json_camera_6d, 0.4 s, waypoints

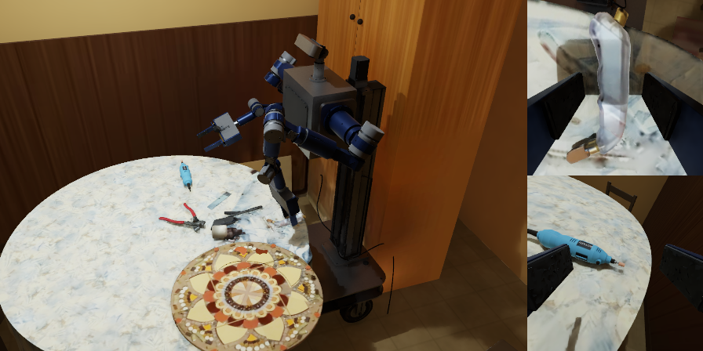R -287 -159 2262, -87 49 -3, -43 -73 53, 86. L 111 177 1958, 24 73 64, 46 50 -73, 57. Camera 1275, 0 -83 -56
{"right": {"position": [-0.287, -0.159, 2.262], "rotation": [-0.234, -0.477, -0.847, -0.430, -0.731, 0.530], "gripper": 0.086}, "left": {"position": [0.111, 0.177, 1.958], "rotation": [0.853, -0.475, 0.217, 0.463, 0.496, -0.734], "gripper": 0.057}}

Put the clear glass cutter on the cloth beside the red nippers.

{"right": {"position": [-0.287, -0.161, 2.264], "rotation": [-0.235, -0.477, -0.847, -0.430, -0.731, 0.531], "gripper": 0.086}, "left": {"position": [0.111, 0.179, 1.959], "rotation": [0.856, -0.473, 0.209, 0.456, 0.500, -0.736], "gripper": 0.000}}
